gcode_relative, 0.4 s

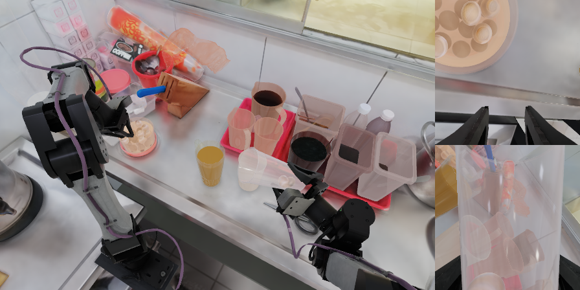R 310 -37 207, 43 90 -1, 50 -23 83, 68. L 258 444 153, 24 -26 -93, 28 -90 32, 28. Camera -60 -49 767, 54 29 -79, 48 -88 0

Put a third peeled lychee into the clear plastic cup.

T1 G91 G1 X0.0 Y0.0 Z0.0 A0.0 B0.0 C0.0 S65.9
T2 G91 G1 X18.5 Y21.8 Z-26.0 A-0.2 B3.5 C5.6 S28.7
